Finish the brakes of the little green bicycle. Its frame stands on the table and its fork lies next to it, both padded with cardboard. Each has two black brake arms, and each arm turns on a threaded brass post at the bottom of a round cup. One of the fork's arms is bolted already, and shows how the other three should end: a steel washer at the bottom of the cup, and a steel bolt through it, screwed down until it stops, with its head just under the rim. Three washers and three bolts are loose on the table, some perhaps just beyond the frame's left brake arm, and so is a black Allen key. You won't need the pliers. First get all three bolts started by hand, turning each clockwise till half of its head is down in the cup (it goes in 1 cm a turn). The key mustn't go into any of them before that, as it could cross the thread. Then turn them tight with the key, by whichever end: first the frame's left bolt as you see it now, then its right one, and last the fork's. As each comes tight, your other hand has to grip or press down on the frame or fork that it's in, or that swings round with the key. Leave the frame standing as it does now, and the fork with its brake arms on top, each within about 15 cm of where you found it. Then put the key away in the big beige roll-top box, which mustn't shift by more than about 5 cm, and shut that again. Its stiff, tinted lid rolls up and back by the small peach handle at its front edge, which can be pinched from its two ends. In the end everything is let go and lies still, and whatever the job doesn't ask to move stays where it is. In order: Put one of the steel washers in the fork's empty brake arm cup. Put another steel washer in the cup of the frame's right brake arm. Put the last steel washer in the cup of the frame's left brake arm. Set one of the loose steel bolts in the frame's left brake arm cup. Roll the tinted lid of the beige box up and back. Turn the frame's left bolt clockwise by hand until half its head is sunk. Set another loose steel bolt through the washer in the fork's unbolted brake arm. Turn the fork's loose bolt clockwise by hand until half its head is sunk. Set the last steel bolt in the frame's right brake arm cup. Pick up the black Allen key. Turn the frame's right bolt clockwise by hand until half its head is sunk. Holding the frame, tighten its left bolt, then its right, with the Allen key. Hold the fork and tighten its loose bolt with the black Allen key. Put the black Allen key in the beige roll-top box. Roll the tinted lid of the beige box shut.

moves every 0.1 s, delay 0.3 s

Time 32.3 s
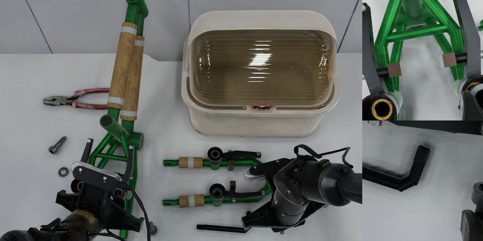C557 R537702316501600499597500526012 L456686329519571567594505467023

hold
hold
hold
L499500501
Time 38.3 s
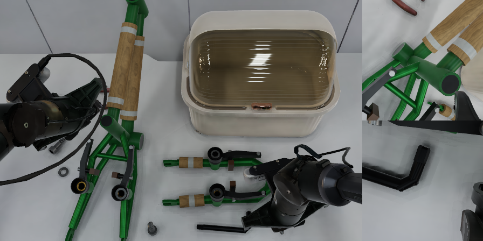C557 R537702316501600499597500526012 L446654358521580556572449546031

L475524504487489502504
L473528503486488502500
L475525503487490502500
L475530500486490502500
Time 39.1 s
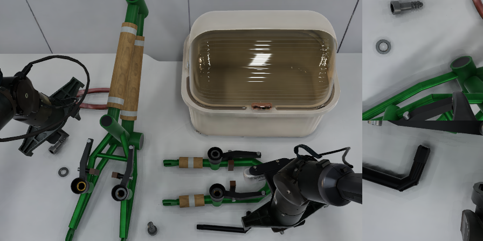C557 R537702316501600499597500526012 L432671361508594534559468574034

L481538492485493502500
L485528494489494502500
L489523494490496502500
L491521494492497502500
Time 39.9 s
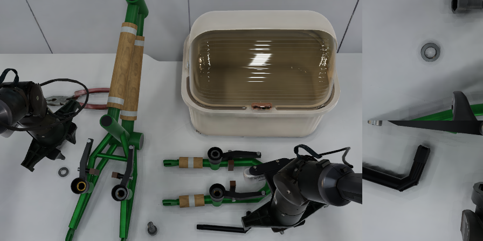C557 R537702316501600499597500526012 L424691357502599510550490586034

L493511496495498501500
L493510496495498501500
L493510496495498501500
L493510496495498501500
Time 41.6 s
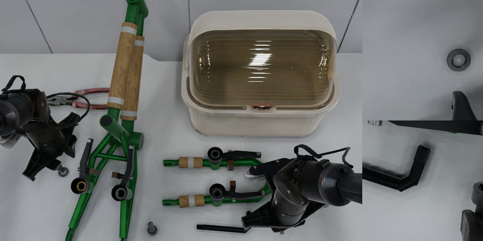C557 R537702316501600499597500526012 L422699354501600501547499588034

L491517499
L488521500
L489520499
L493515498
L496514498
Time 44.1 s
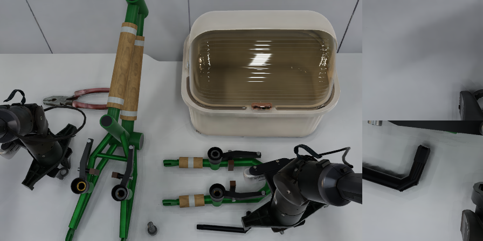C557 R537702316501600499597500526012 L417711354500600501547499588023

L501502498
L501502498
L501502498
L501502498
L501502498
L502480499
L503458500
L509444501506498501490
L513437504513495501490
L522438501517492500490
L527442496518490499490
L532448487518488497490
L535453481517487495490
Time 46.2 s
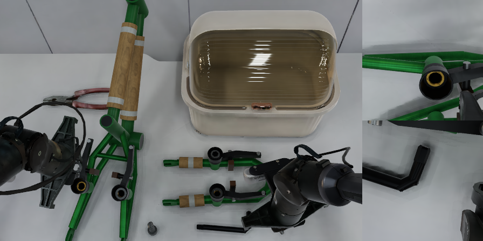C557 R537702316501600499597500526012 L436677340504594533521467592023

L507499493502497498490
L506498495502498498490
L506497495502498498490
L506497496502498498490
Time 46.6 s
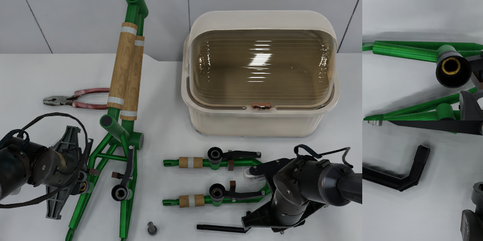C557 R537702316501600499597500526012 L438679335504595532517468593023

L506497496502498498490
L505497497
L504495499
L503494501
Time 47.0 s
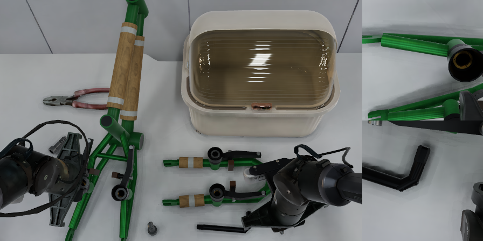C557 R537702316501600499597500526012 L440680333505595532515467593023

L502494503
L502494503
L502494503
L502495502
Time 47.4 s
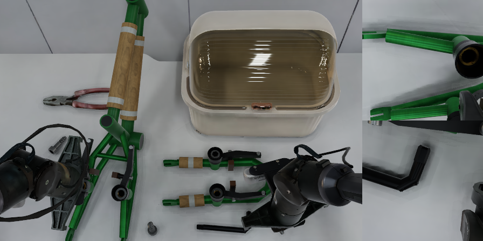C557 R537702316501600499597500526012 L440680332505595532514467594023

L501496502
L500497502
L500498501
hold
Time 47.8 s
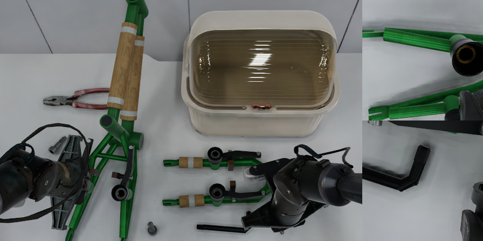C557 R537702316501600499597500526012 L440679332506594533514466593023

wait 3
L495504503
L490509504
L488511505
L489514503
L491514500
L492515498
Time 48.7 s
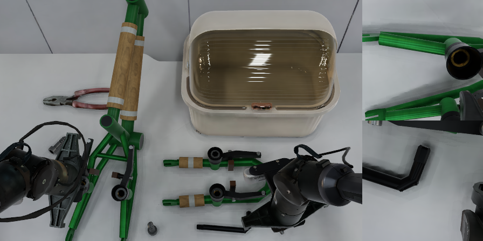C557 R537702316501600499597500526012 L439679333506593535514464592023

L493515498497499500490
L494516498497499500490
L495516499
L496514499
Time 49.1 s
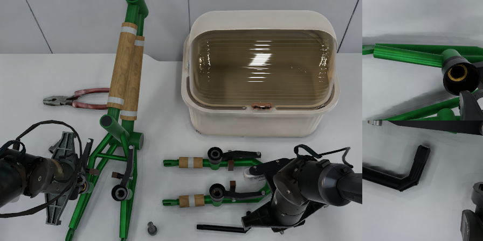C557 R537702316501600499597500526012 L437681335506593536514464592023

L496511497
L497509496
L497508495
L498508495
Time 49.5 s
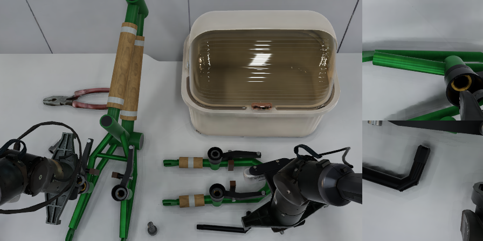C557 R537702316501600499597500526012 L436684336506593535514464592023

L498508495
L498507496
L499504498
hold
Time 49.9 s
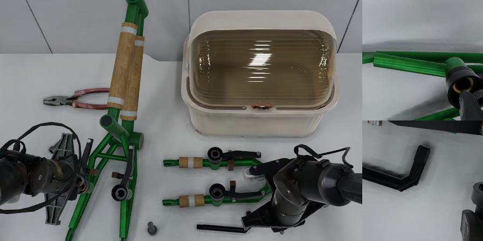C557 R537702316501600499597500526012 L435684336506594535514465593023

hold
hold
L499501499
L497503498
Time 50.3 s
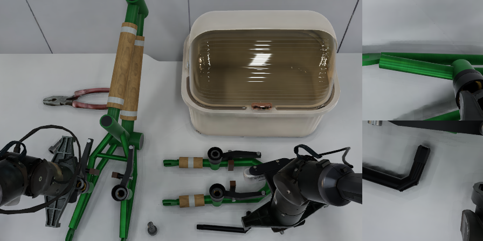C557 R537702316501600499597500526012 L435686335506594533514466593023

L498502499
hold
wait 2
L500500500500500500514
L500500500500500500508
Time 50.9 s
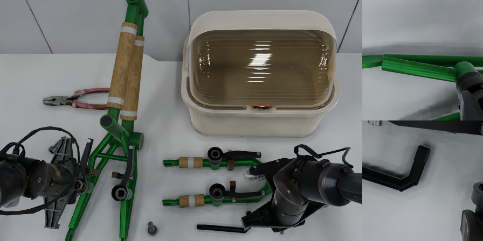C557 R537702316501600499597500526012 L434686335506594533514466593023

L500500500500500500505
hold
hold
hold
hold
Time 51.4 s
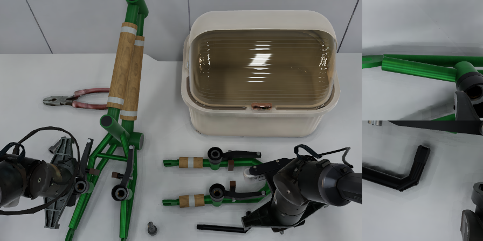C557 R537702316501600499597500526012 L434686335506594533514466593031

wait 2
L512485496
L525469491
L521472493
L511480497
L503490501
L502493502
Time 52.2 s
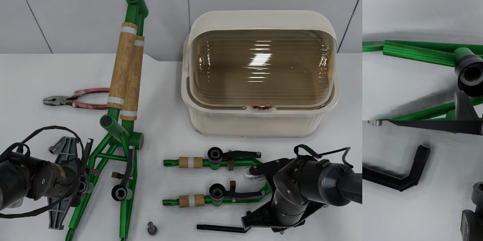C557 R537702316501600499597500526012 L439682333506594532513467593031

L502493502
L502493502
L501494502
L501496502
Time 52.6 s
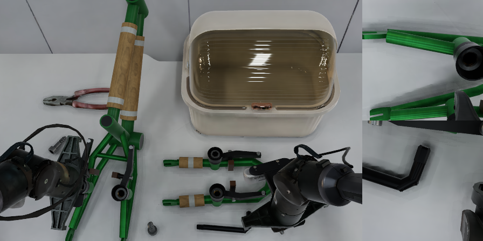C557 R537702316501600499597500526012 L440680332506595532513468594031

hold
hold
hold
hold
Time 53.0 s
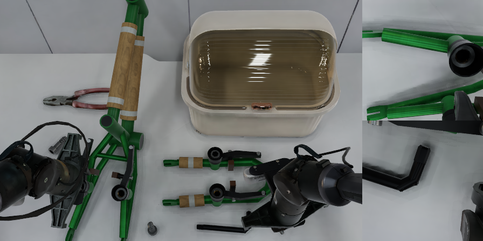C557 R537702316501600499597500526012 L440679332506594533513466593031

R492491509506497504490 L511494506498495495500
R484481518511494508490 L521487513495490490500
R485483516510495507490 L519490511495491490500
R482484518512493508490 L524491509493491488500
R478483520513491508490 L529491508491491487500
R482486516511492507490 L524493506492493489500
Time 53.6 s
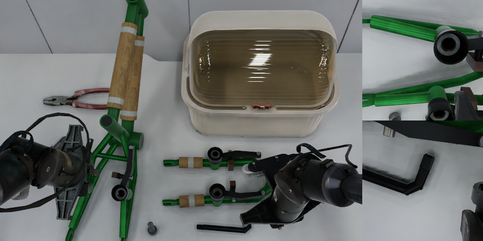C557 R535699319497600505596502528012 L444675336509594533507466594030

R481486516511492507490 L527491506492494488500
R479485518513491508490 L531489507491494486500
R481486516512492507490 L528490506492495488500
R480485516512491507490 L530487505492496487504
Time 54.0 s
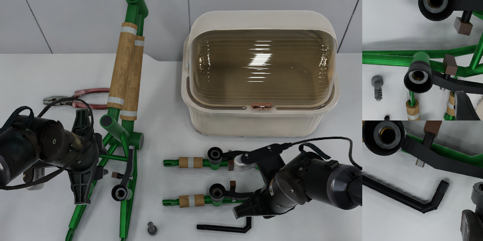C557 R529694324488598517593505537012 L452670339519594527493473596030

R479485516513490506490 L533485505491496486500
R480486515512491506490 L531487504492496487500
R479485515513491506490 L533485503492497486500
R478484516514490506490 L534482503491498485500
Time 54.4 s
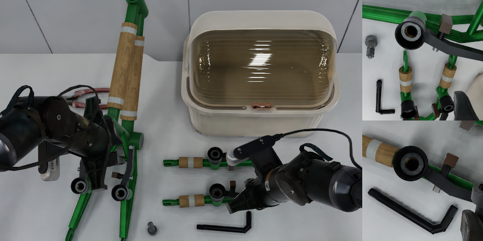C557 R524690329480594527589506544012 L461665342530593523486481597033

R479484515513490506490 L533482503491499486500
R476481516515489506490 L522490501493499491500
R472478517518487507490 L511499499496499495500
R468475518519487508490 L505504498497499498500
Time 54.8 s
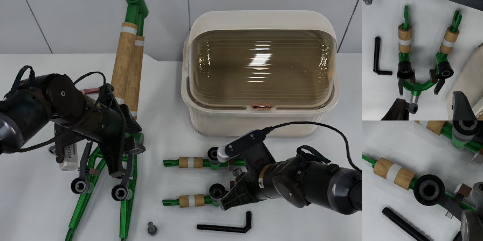C557 R517686334470588537584505554012 L473657344544588517481491598034

R467474518521486507490 L503505499
R468475516521486507490 L502506499
R468476515522486506490 L502506499
R468478513522486505490 L501504499
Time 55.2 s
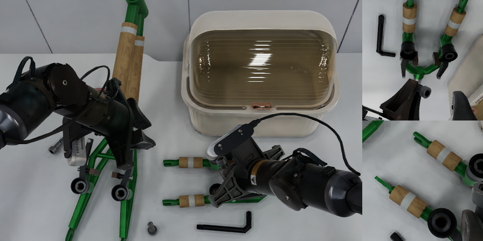C557 R510681338461580545577502563012 L475655344547587515480494598034

R469481511521487505490 L501503499
R469482510521488505490 L500502499
R468483509521488505490 L500502500
R468487506522488504490
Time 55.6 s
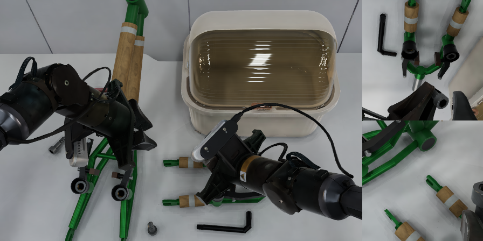C557 R500673342449566555567490574012 L475656344548587514480495598034

R469491505521488504490
R478494503516492503490
R484502502511494501490
R487507500508495500490
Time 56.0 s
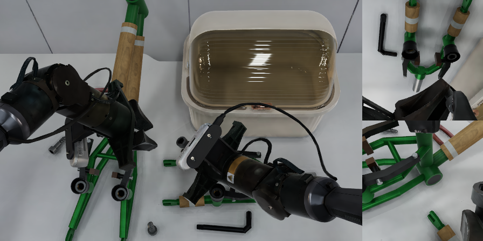C557 R491669345439551560558477578012 L476657344548587514480496598034

R489511499506496500490
R490510499505496500490
R492507500505497500490
R493506500505497500490
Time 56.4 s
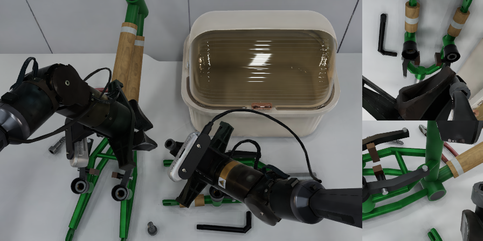C557 R486671345434545561552468579012 L476657344548587514480496598034

R492506500505497500490
R492506500504497500490
R493505500504497500490
R494502500503498501490
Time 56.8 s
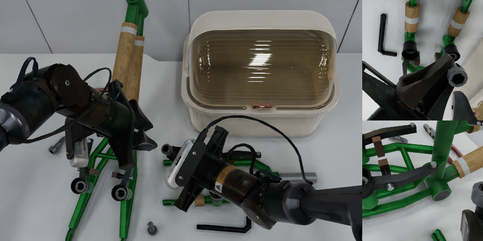C557 R484674344433543560549465580012 L476657344548587514480496598034

R495499500503498501490
R496498500503499501490
R496498501503499501490
R496498501
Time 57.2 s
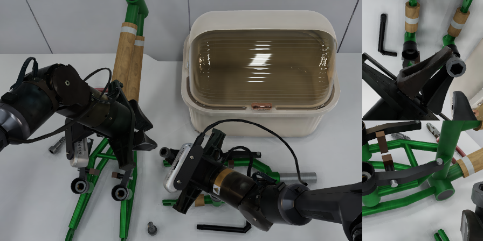C557 R484676344433543560548464580012 L476657344548587514480496598034

R497499501
R498499501
hold
hold
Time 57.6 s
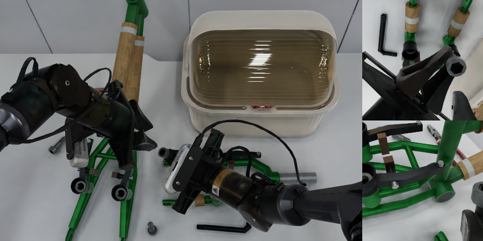C557 R483676344432542560548463580012 L476657344548587514480496598034

hold
hold
hold
L503511498
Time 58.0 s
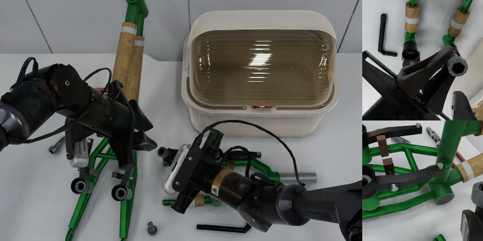C557 R483676344432541561548462579012 L476657344548587514480496598034

L506519496
L508522496
L508517499
L507513501
L507510502
L506509503
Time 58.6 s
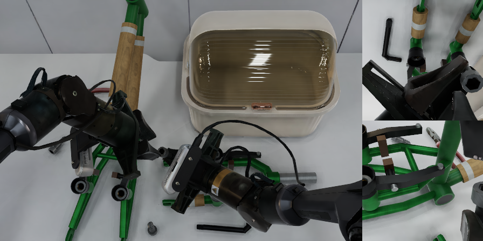C557 R483676344432541561548462579012 L477663342547587512479498598034

L505507503
L505506503
L505506503
L505507503
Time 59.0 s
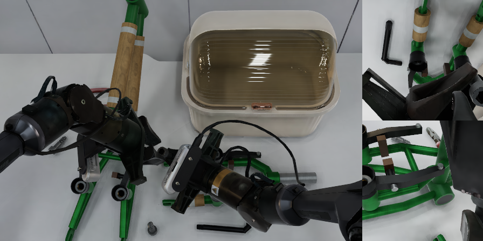C557 R483676344432541561548462579012 L479666342547587512479498598034

L505506504
L504504503
L503501503
L502499503
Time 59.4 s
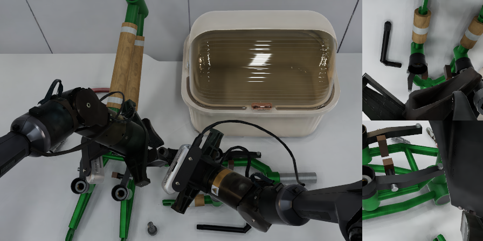C557 R483676344432541561548462579012 L480669342548587512479498598034

L501499502
L501499502
L501499502
L501499502501501500466
L501499501501501500466
L501499499500501500481
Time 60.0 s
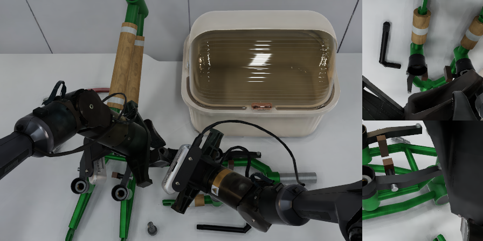C557 R483676344432541561548462579012 L480670342548587513479497598034

L501499499500501500481
L501499499500501500481
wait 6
R500500500500500500523 L500500500
R500500500500500500523
R500500500500500500517
L498499502
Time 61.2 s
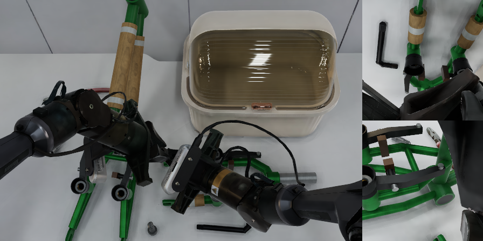C557 R482676344432541560547462579014 L480670343548587514479496598020

R510495490 L498499502
R521490481 L498500502
R530486474 L498500502
R523489481 L498500502
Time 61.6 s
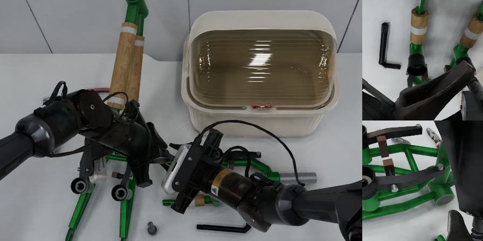C557 R483675344432541561548462579034 L481670342548587513481496598020

R514496488492501500500
R509502491485501501500
R508508493481503501505 L484496500500498502490
R506511496481504500505 L470492499501498505490
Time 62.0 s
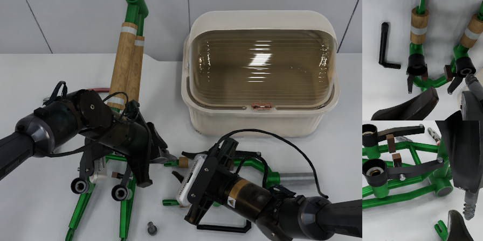C557 R489672337431541560548463580034 L481670342548587513481496598020

R504510499483504499500 L463491498501499507490
R506509501484505498500 L458495491502500511490
R509508503485506498500 L457501486503500514490
R510508503486507498500 L455505482503499515490
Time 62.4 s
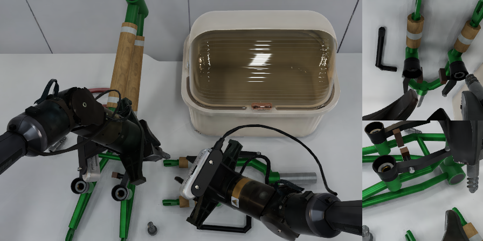C557 R490674335433551553551481584038 L474668343545588515479494597020

R508506503490506498500 L468504487502499511490
R510505504491507497505 L467503488503499511490
R512505506490508497505 L464502488504500513490
R515506508489510496500 L457503486505499515490
